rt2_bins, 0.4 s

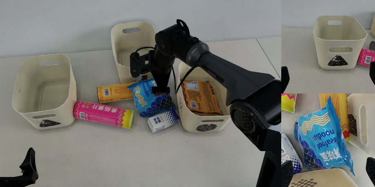R 407 -108 165, 24 9 -97, 97 -7 23, 101. L 181 304 191, 96 2 -29, 4 -100 7, 105. Camera -37 -4 728, 57 -7 -82, -12 -99 0

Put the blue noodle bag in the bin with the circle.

0 128 131 123 128 131 136 8 128 128 128 128 128 128 0
